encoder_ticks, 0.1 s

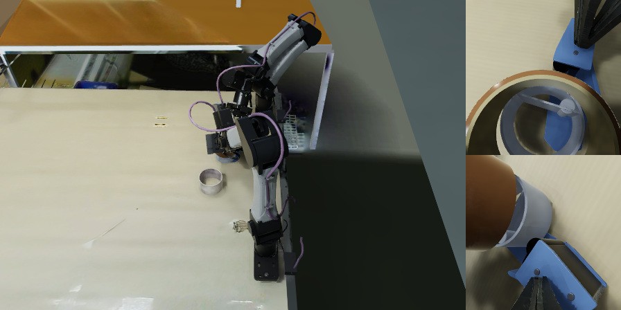R joints 39 36 10 -27 -20 25, 115 -161 67, 23 63 -74, 42 -75 -51, 0. L joints -67 96 46 3 9 9, 140 -62 86, 12 -69 -72, -98 -18 1, 86. Camera 64 978 1099, 3 -70 -72, -100 -4 0
2488,2456,2167,1745,1816,2333,0,1285,3136,2571,2081,2150,2151,86

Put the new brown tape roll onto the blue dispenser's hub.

2487,2455,2162,1729,1834,2332,0,1284,3154,2573,2096,2148,2151,45
